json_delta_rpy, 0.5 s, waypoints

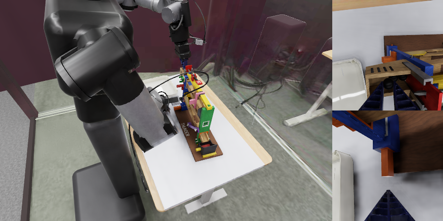R 287 89 37, 61 34 -71, -11 -86 -51, 0. L 398 141 243, 17 -24 -96, -13 -97 22, 16. Camera -19 -605 821, 26 64 -72, 92 -38 0

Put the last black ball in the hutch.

{"right": {"position": {"x": 0.2, "y": -0.1, "z": 0.1}}, "left": {"position": {"x": -0.5, "y": 1.1, "z": -2.9}, "rotation": {"roll": 0.1, "pitch": 0.0, "yaw": 0.1}, "grip": 0.00}}
